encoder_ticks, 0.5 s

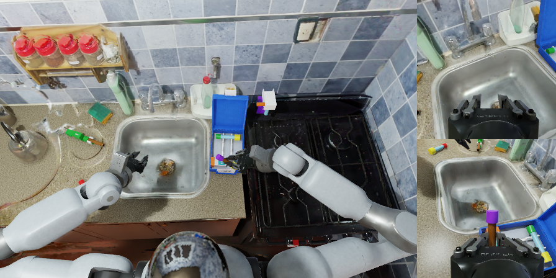R joints 5 17 -46 124 56 -41 -29, 410 -101 129, 31 62 -72, 94 -33 11, 16. L joints 86 13 -43 -138 -116 32 -39, 441 221 153, 67 -17 -73, -38 -92 -13, 34. Camera 21 -42 1143, 43 1 -90, -3 -100 -2
2104,2246,1526,3461,2683,1580,1717,16,3026,2197,1554,475,727,2407,1608,34

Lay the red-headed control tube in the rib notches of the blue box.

2512,2375,1124,3375,2771,1575,1724,0,2719,2198,1874,456,614,2369,1521,34
